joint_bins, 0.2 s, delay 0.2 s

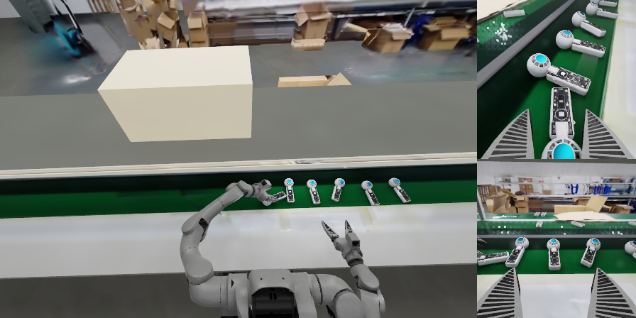R joints -137 -3 48 -150 36 -23 20, 344 -428 160, 93 -1 -36, -1 -100 0, 119. L joints 19 28 60 -93 -40 52 -23, 587 -129 62, 28 -65 -70, -92 -39 0, 83. Camera -82 78 1270, 63 1 -78, -2 -100 -3

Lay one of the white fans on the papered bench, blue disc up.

128 128 128 128 128 128 128 253 128 122 131 136 131 124 128 179
